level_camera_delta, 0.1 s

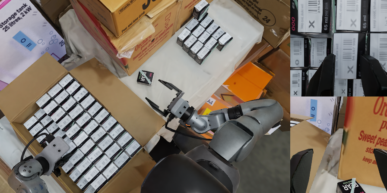R 31 696 153, -80 -5 60, 60 -14 79, 63. L -247 745 -33, 36 88 32, 70 -2 -72, 23. Camera 854, 0 98 19, 100 0 0

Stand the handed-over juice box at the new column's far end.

R500500500500500500501 L500501500499500499513
